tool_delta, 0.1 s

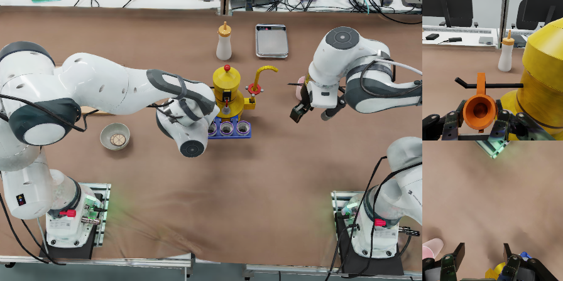R 293 905 538, 0 100 1, -74 1 -67, 62. L -50 1009 678, 2 49 87, 100 -3 0, 48. Camera 1158, -1 90 44, 100 1 0

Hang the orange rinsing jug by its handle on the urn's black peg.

R500500500500500500501 L494498499502497499460
